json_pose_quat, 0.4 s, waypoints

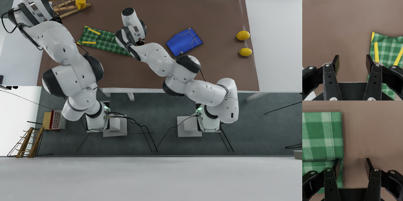R 458 124 20, -1 -6 -100, -20 -98 7, 51. L 410 576 231, 0 0 -100, 98 -21 0, 51. Camera -237 15 1139, 25 0 -97, 1 -100 0
{"right": {"position": [0.458, 0.124, 0.020], "rotation": [0.033, 0.995, -0.099, -0.004], "gripper": 0.051}, "left": {"position": [0.410, 0.576, 0.231], "rotation": [0.003, -0.779, -0.627, 0.000], "gripper": 0.051}}

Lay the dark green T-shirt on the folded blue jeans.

{"right": {"position": [0.465, 0.145, 0.016], "rotation": [0.003, 0.995, -0.103, 0.002]}}
